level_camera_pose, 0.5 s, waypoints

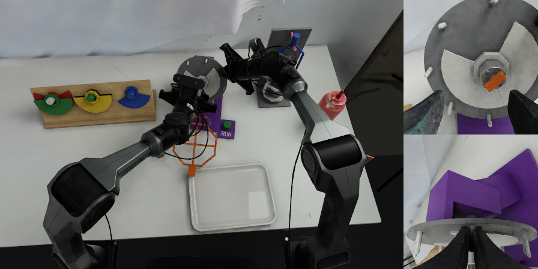R 63 686 527, -53 70 47, 52 71 -47, 5. L -35 701 465, 12 55 83, 96 14 -23, 57. Camera 871, -1 91 42, 100 1 0
R516672382447570547552571453005 L491675366512555583596514477057

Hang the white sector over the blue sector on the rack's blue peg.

R516672382447570548551571452000 L496677370512552584596515478058
